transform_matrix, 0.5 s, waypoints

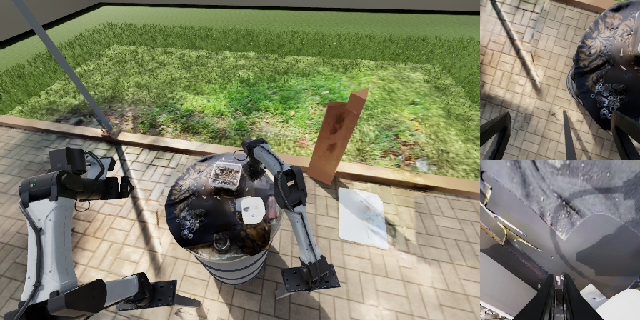R 446 -143 53, -3 7 -100, -79 -61 -2, 11. L 281 355 320, 49 2 -87, 1 -100 -1, 98. Camera -84 -56 877, 63 -3 -78, -9 -100 -3
right matrix: 0.609 -0.793 -0.027 0.446 -0.790 -0.609 0.072 -0.143 -0.074 -0.022 -0.997 0.053; gripper: 0.011
left matrix: 0.874 0.014 0.485 0.281 0.006 -1.000 0.018 0.355 0.486 -0.013 -0.874 0.320; gripper: 0.098

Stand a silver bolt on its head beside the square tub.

right matrix: 0.530 -0.766 0.363 0.412 -0.575 -0.640 -0.510 -0.111 0.623 0.062 -0.780 0.109; gripper: 0.006
left matrix: 0.874 0.014 0.486 0.281 0.006 -1.000 0.018 0.355 0.486 -0.013 -0.874 0.320
